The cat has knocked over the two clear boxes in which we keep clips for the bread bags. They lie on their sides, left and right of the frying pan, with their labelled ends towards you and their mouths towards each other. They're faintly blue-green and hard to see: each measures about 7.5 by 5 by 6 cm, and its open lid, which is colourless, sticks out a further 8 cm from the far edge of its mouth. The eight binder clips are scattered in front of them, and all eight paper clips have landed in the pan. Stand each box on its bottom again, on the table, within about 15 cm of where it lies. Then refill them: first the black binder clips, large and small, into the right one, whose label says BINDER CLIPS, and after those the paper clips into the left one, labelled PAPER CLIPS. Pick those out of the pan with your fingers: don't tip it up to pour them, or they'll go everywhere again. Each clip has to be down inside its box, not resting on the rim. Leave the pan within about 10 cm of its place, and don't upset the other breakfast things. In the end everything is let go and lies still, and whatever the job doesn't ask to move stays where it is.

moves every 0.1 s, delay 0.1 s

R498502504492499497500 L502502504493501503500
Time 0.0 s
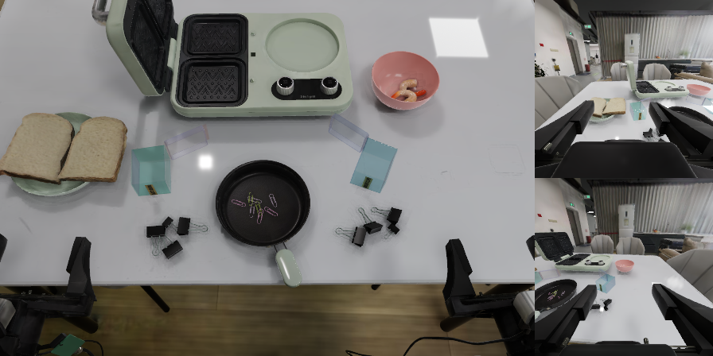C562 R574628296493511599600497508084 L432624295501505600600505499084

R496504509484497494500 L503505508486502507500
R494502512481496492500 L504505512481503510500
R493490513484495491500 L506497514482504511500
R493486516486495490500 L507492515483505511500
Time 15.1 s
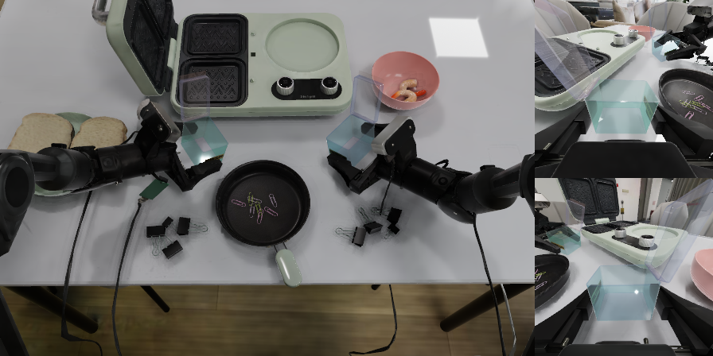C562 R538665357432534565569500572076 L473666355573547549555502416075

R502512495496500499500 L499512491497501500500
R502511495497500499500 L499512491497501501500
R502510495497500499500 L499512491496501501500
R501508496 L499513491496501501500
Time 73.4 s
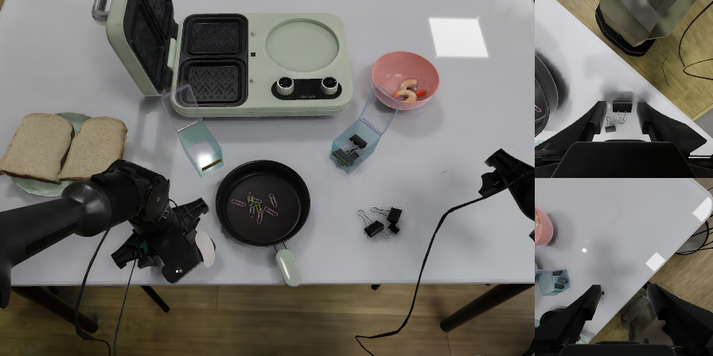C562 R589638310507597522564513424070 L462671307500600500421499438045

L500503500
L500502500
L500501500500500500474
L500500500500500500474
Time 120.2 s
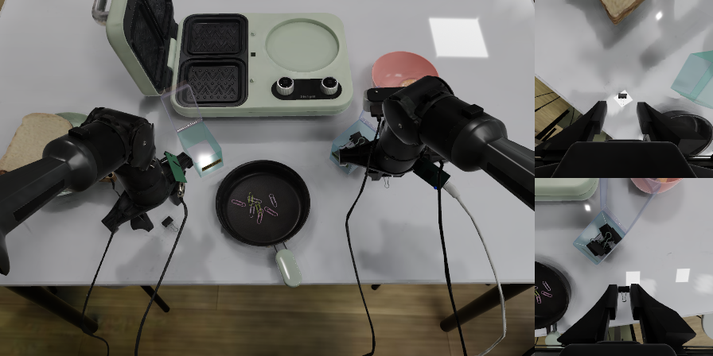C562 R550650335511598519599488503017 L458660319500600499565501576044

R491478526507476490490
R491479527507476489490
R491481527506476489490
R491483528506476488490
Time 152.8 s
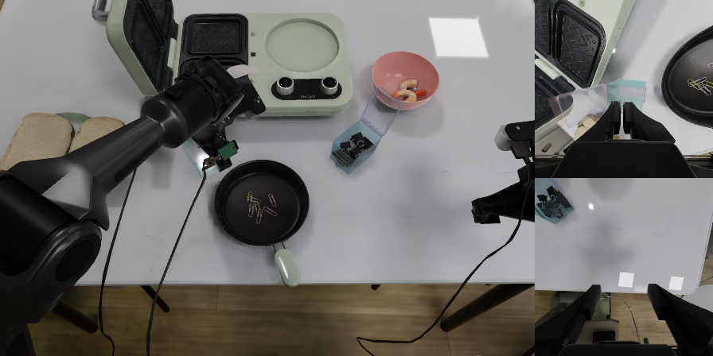C562 R589639312506597522599492510070 L472651351478592532547539421003

L495519504
L493525502499498501500
L493526501
L495523501
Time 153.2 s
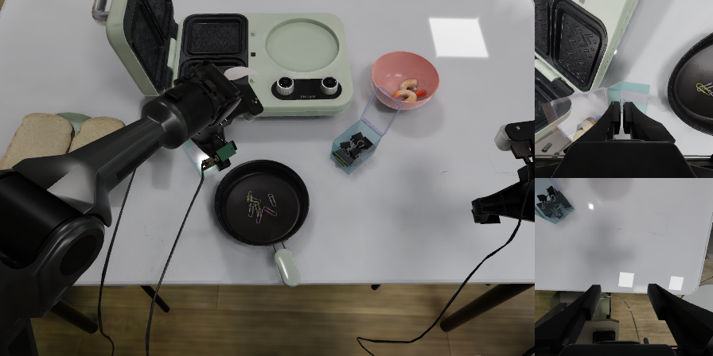C562 R589639312506597522599492510070 L471655353478592533548540422003

L496520500499498500500
L496514499
L496513498
L496513498
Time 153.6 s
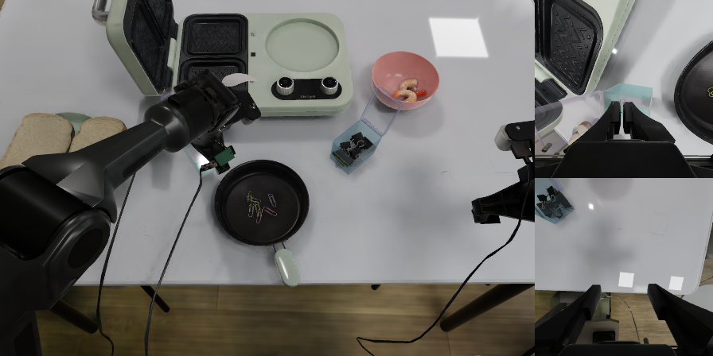C562 R589639312506597522599492510070 L470659354478592533549540423003

L496515498
L496516498
L496515498498498501500
L497511497
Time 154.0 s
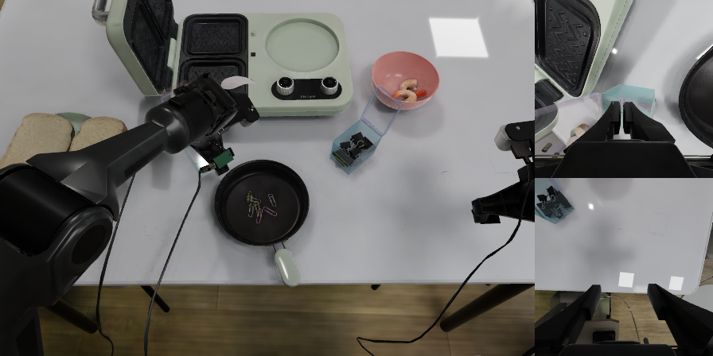C562 R589639312506597522599492510070 L469662354478592533549540423003

L497508496
L498506497
L498506496
L498506496
L498505497
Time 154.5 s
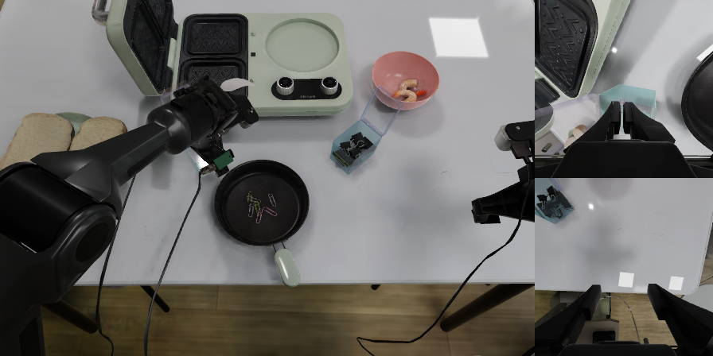C562 R589639312506597522599492510070 L469663354477592532550540423003

L498504498
L499502499
hold
hold
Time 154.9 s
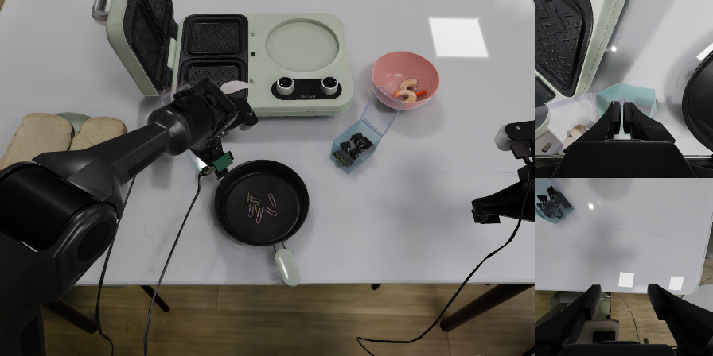C562 R589639312506597522599492510070 L469664354477592532550539423003

hold
L500500499500500500506
L500500499500500500506
hold
hold
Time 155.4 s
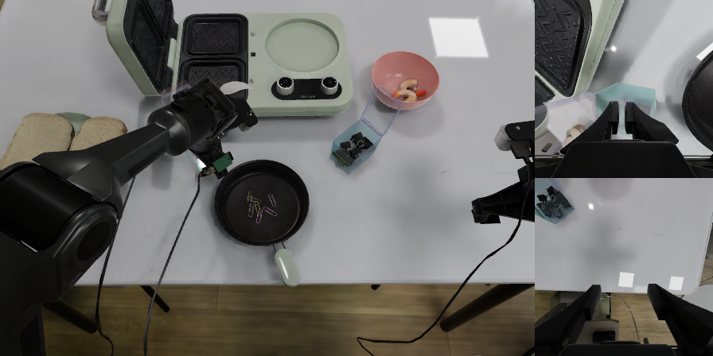C562 R589639312506597522599492510070 L469664354476592531550539423007

hold
hold
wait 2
L503479497500499499500
L505459493500498498500
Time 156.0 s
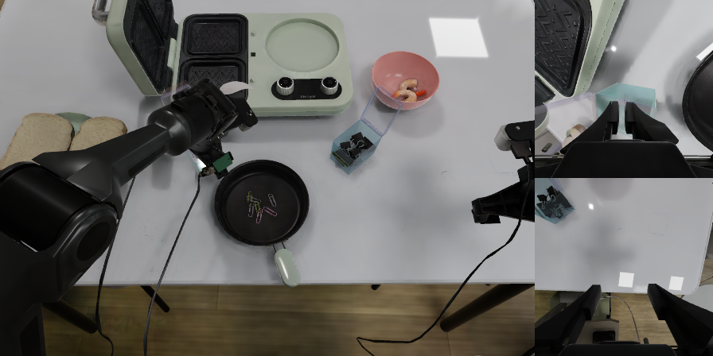C562 R589639312506597522599492510070 L469663354477592532550539423007

L506456493502492495500
L507462494503487491500
L512479492502483489500
L516490491501482488500
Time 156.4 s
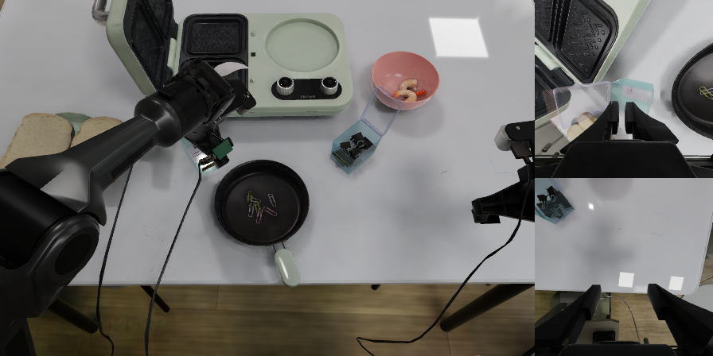C562 R589639312506597522599492510070 L470652352479592532561538431007

L520496488499480488510
L522498487499479487510
L524499486498479487500
L524501486498480488500
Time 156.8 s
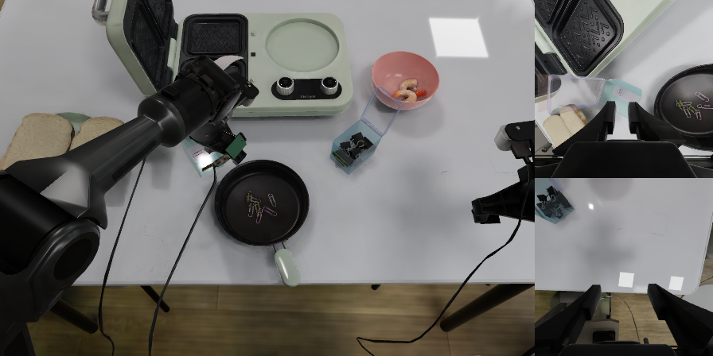C562 R589639312506597522599492510070 L475652348483595527579529447017

L524502486497480489500
L524504485497480489500
L524506485496480489500
L524506485495480490500
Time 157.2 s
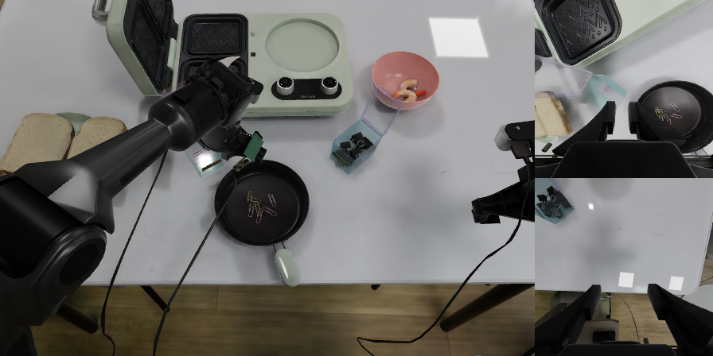C562 R589639312506597522599492510070 L482653344488597523592519466017

L524506484494479490500
L525506484494479490500
L525505484494479491500
L525505484494479491500
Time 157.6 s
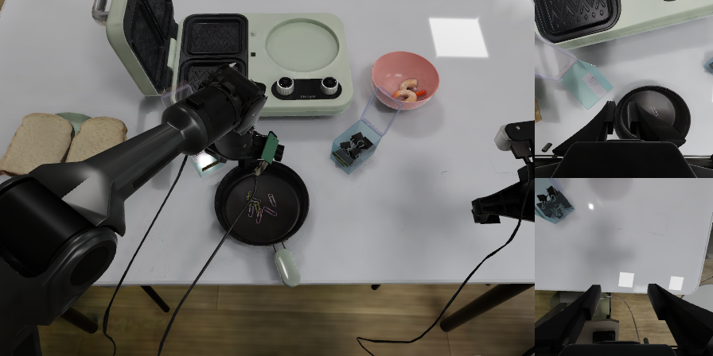C562 R589639312506597522599492510070 L489655341493598518599509488017

L525505483493479491500
L525505482493480491500
L518503487494486494500
L517503488494487495500
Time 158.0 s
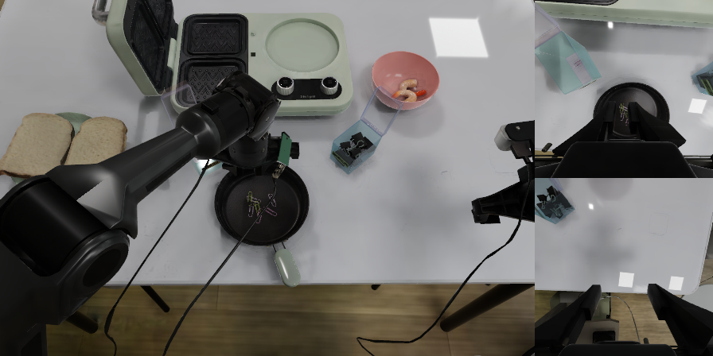C562 R589639312506597522599492510070 L495657337498599513600501509017

L517503488494488495500
L517503487494488495500
L514501489495492496500
L512501490495493497500
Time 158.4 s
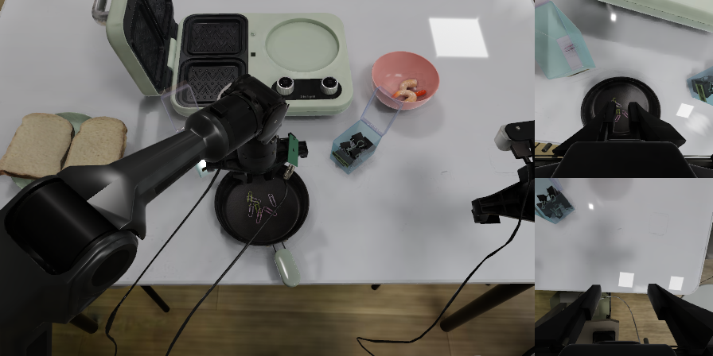C562 R589639312506597522599492510070 L498659335500599510598498521017

L512500490495493497500
L512501490495492497500
L513501489494492497500
L513501489494492496500
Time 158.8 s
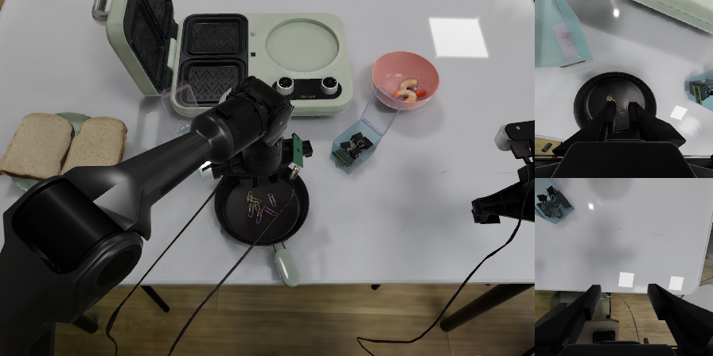C562 R589639312506597522599492510070 L500659334501600508596497529017

L511500490495494497500
L509499491496497498500
L507499492497499498500
L506499493497499498500
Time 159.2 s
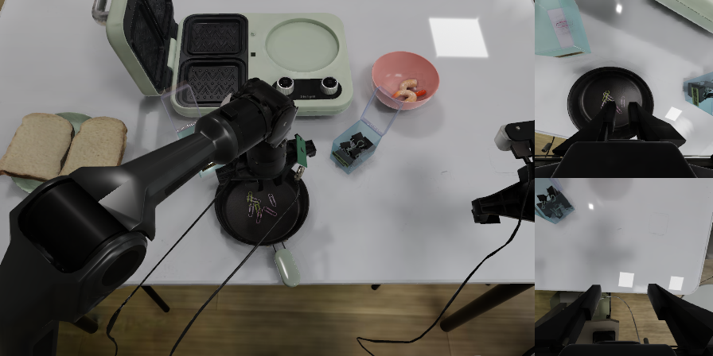C562 R589639312506597522599492510070 L502660333502600507594496534017

L506499494497500498500
L506499494497500498500
L505499494497500499500
L503499496
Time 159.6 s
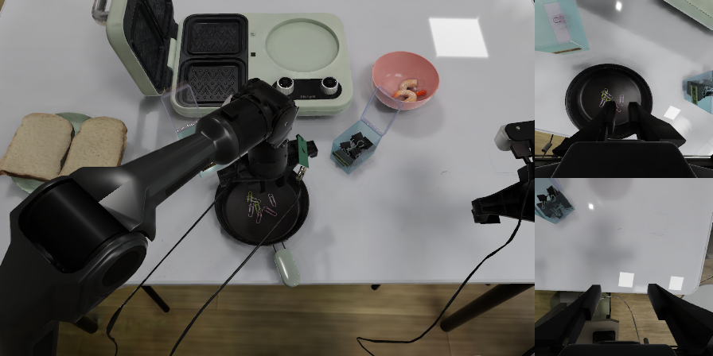C562 R589639312506597522599492510070 L503660332503600505594495535017

L501499498
hold
hold
hold
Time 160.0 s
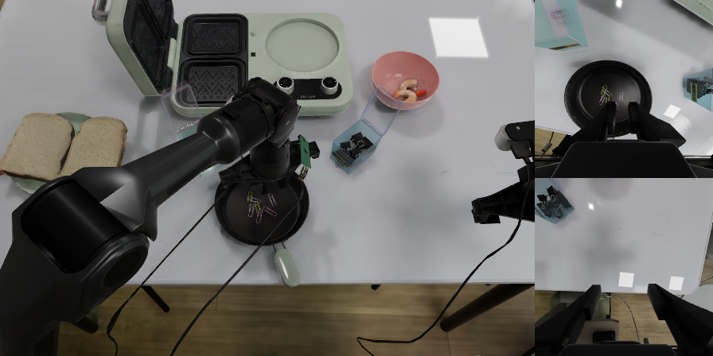C562 R589639312506597522599492510070 L503659331503600504594496535017

hold
L502512499498499502494
L503521497497499503494
L503523496496499503500
L502521497497499503500
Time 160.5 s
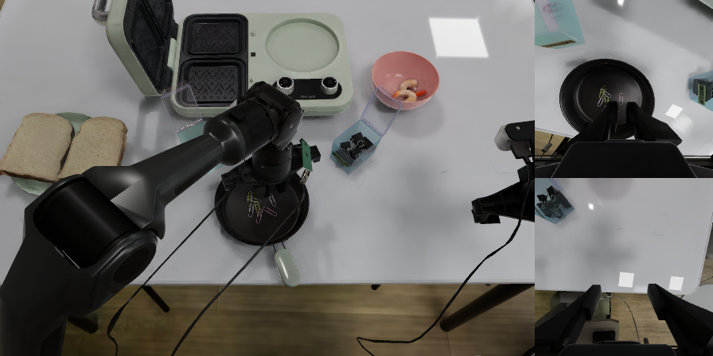C562 R589639312506597522599492510070 L504665330500600500594500535011

L502516499
L502513500
L502511501500499500500
L501509501
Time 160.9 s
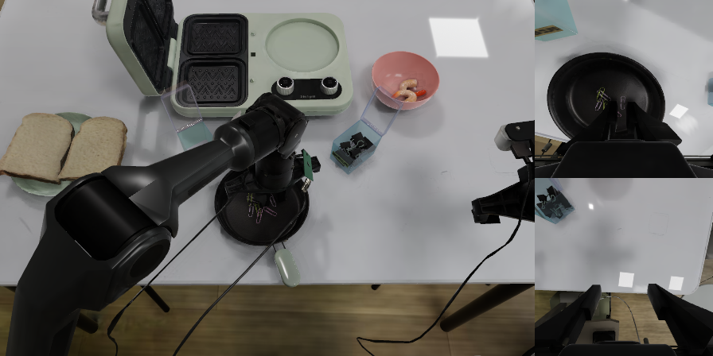C562 R589639312506597522599492510070 L504669330498600498594502535011

L501506501
L501502501
hold
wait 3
L500504500
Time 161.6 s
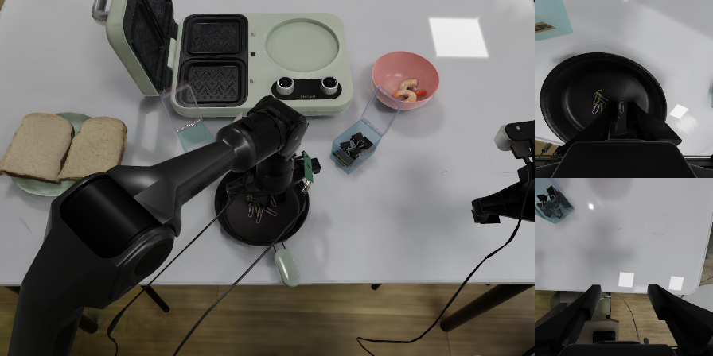C562 R589639312506597522599492510070 L504670330498600498594502535011

L500507500
L500508500
L498509498
L496510496
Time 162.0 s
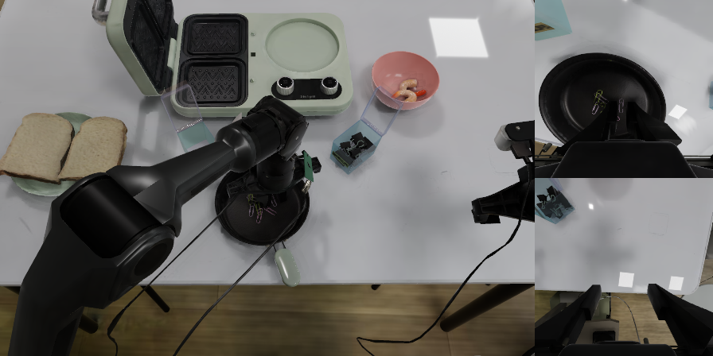C562 R589639312506597522599492510070 L504670330499600499593501536011

L496509496
L496509496
L496510496499500501493
L496509496499500501493
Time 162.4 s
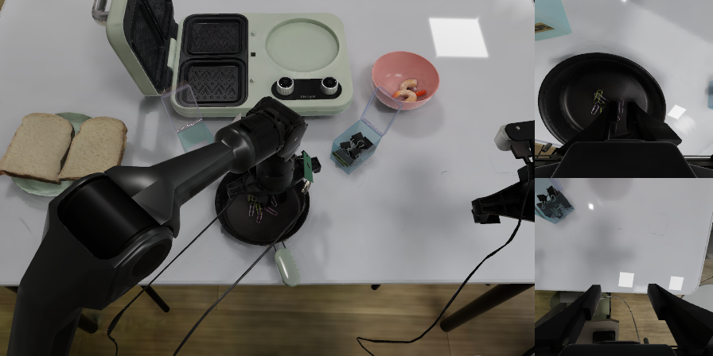C562 R589639312506597522599492510070 L504670330500600500593501536005

L497509496
L497510496
L497509497
L497509497
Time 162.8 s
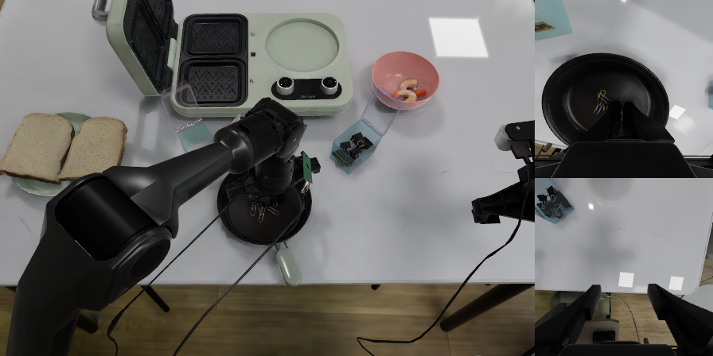C562 R589639312506597522599492510070 L504670330500600500593500536002

L497509497
L497509497
L497509497
L497509497
L497509497
L497509497
L497509497
L497509497
L498495497500500500500
L498482498501500499500
L499470499502500498500
L500459500504500497500
L500466499503500498500
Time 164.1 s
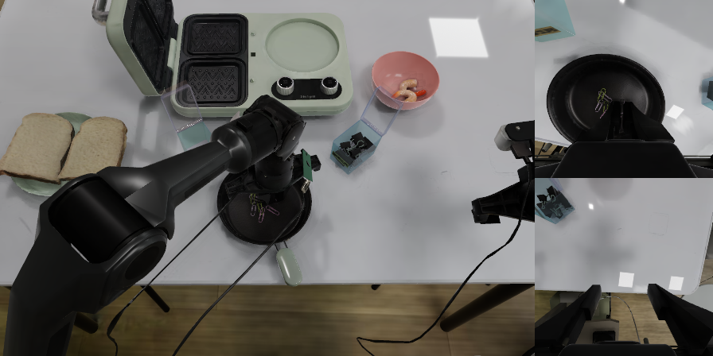C562 R589639312506597522599492510070 L504666330502600502593498536002

L500477500
L500486500
L500490500
L500490500
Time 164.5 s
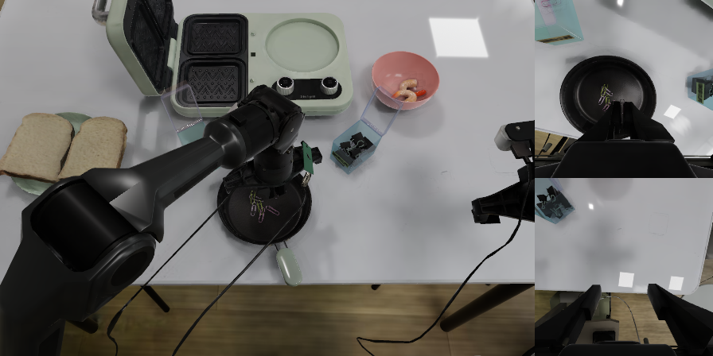C562 R589639312506597522599492510070 L504662330503600503593496536002

L500490500
L500492500
L500494501
L499497501
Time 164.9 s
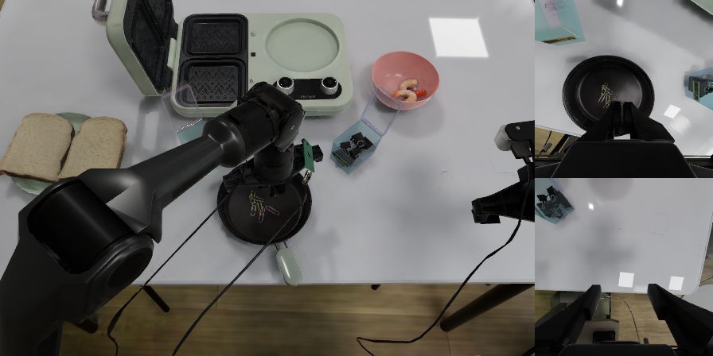C562 R589639312506597522599492510070 L505660330503600503593496536002

hold
hold
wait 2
L493496504503507501500
L487492509505515503500
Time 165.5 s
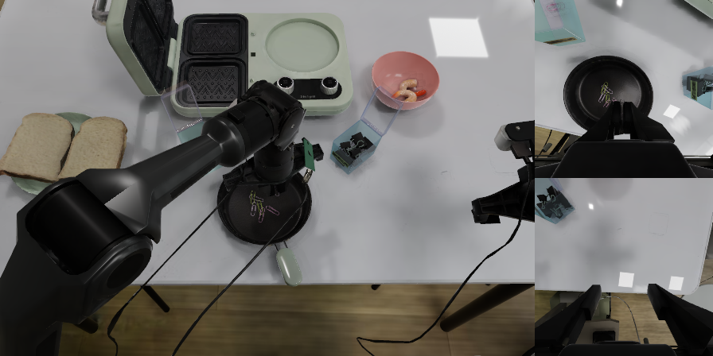C562 R589639312506597522599492510070 L505659330503600504594496535002

L482490512507521505500
L479491514507523506500
L477493515507523507500
L477494515507523508500
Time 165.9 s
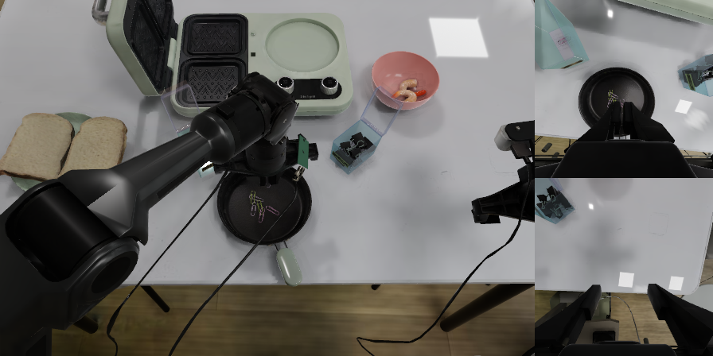C562 R589639312506597522599492510070 L500654333500599510599498511002

L476495516506524509500
L476496517506524509500
L476497518506524510500
L476498518506523510500
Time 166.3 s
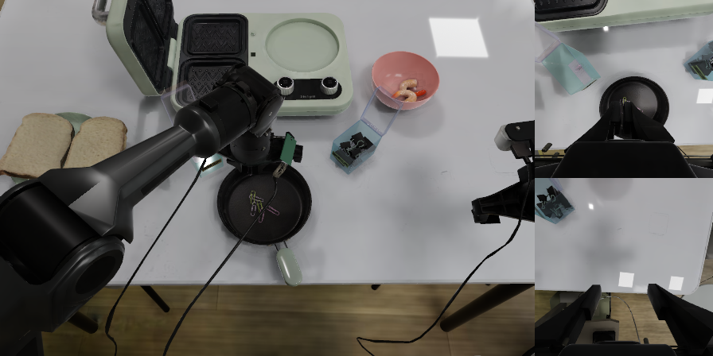C562 R589639312506597522599492510070 L492652337495599516599507485002

L476500519505523511500
L476501520505523511500
L475501520504523512500
L475502520504524512500
